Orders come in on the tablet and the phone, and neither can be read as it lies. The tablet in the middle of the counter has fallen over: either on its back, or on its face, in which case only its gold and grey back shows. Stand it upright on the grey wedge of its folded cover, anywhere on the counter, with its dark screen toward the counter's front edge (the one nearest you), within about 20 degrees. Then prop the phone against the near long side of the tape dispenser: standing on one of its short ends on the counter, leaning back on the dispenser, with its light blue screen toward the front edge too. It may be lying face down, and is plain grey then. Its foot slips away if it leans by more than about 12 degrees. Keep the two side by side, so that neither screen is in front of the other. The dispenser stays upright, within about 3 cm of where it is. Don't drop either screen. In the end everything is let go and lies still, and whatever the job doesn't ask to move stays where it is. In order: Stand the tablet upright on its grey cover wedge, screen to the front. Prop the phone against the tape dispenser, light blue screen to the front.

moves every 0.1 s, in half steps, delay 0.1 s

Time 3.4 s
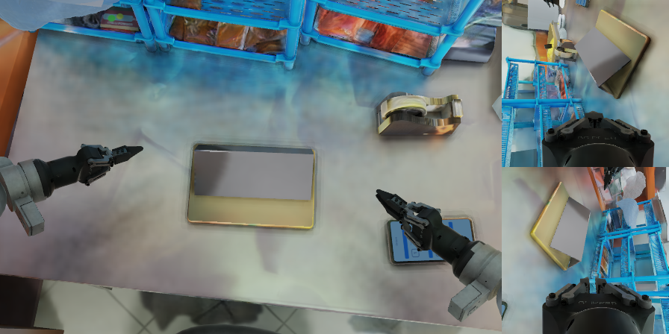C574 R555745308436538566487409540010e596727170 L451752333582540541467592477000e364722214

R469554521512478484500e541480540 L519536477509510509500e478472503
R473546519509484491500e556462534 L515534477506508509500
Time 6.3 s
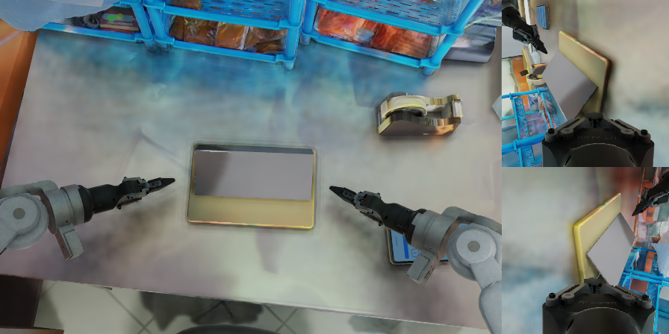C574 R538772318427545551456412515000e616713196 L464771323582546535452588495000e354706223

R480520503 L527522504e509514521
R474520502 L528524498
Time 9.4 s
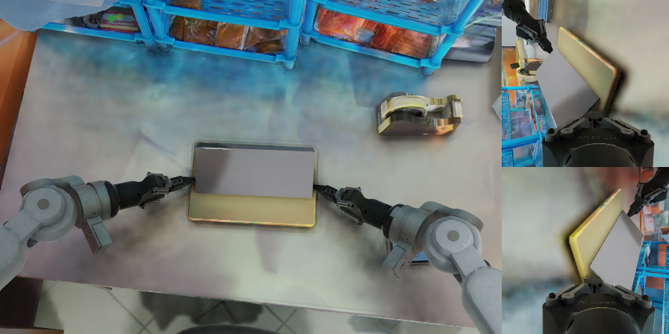C574 R531777320429551548461414533000e618711204 L473775325579552533454586477000e358710231

R465452497471510519500e505488519 L512458498468492489500
R465454496471510519500 L512460500468492489500
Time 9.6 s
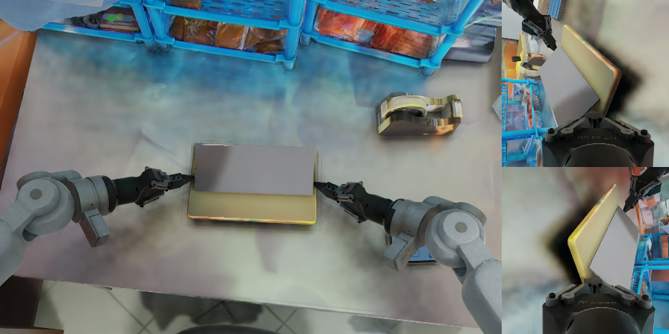C574 R531774321429553547467417544000e619709206 L473772325579553530457583465000e358710232

R463458494470510517500 L511464502468492491500
R462460492472510517500 L509466503468492491500
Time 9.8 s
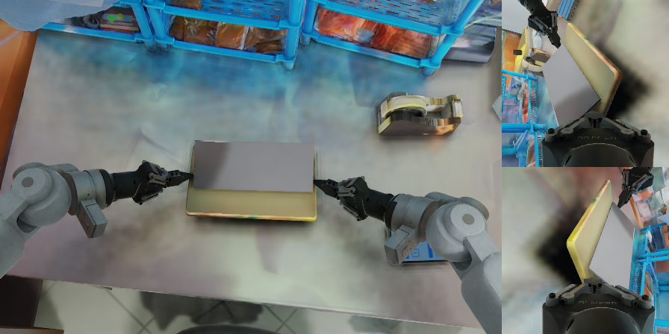C574 R530771321429555545474421556000e619708207 L472769326579555526461579453000e358709234

R461460494472512517500 L509468503468492491500
R461460496471512519500 L509470505468490491500
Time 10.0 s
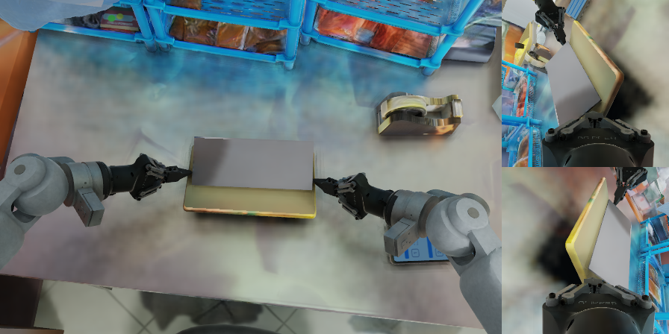C574 R530769321430557543481427566000e619708209 L472767326579556523464574442000e358709236

R462462502471510519500 L509472509468490491500
R464464506472510517500 L511472508468490491500
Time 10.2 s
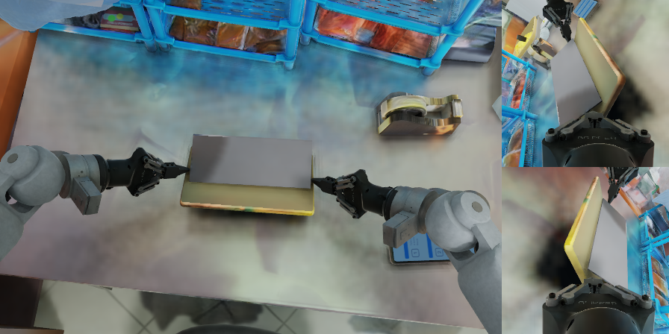C574 R529767321430558540489435575000e619708210 L471765328579558520469566432000e359709239

R469466511472512517500 L516474510467490493500
R469468511470512517500e480528528 L516476512467488493500
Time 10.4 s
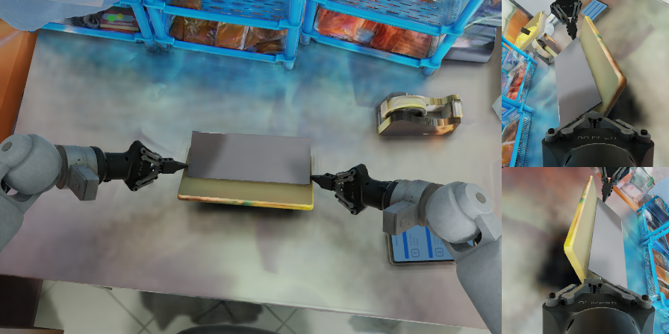C574 R528765322429560538496443582000e618709213 L470764329579559517473558423000e360709241

R472470515470512517500e477532532 L519476515467488493500
R473472519470512517500 L519480515467488493500
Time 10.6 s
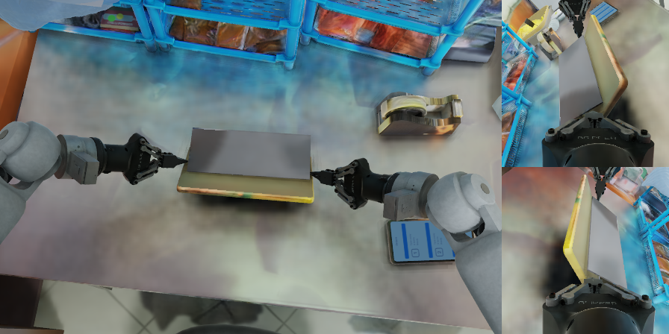C574 R528764324429561535504453588000e617711215 L470762331579560514478548415000e362711244

R475474522468512517500 L521480519467486493500
R475476522468512517500 L521482517467486493500
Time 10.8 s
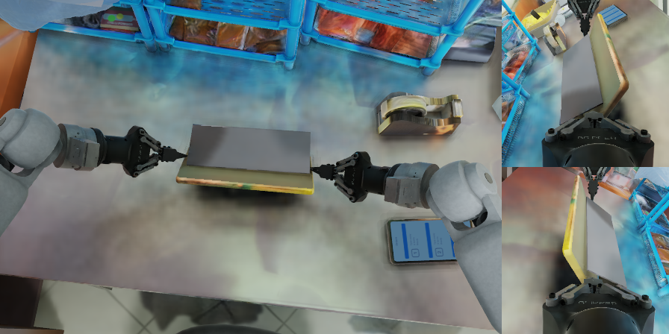C574 R528762326429562533511464593000e615713218 L470761334578561511484538409000e364712248

R476480524470512515500 L521486517467488493500
R476482524470512515500 L523488517465488496500
